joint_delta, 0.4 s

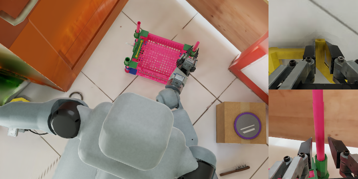R joints -68 74 -11 96 19 0 48, 510 -109 276, 96 -13 -25, -14 -99 0, 28. L joints 118 -21 0 -76 94 4 -2, -70 559 15, 9 2 -100, -23 97 0, 15. Camera 1 -3 1792, 15 6 -99, 37 -93 0

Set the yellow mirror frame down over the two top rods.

R500500500499500500499500 L594578481430429564499485
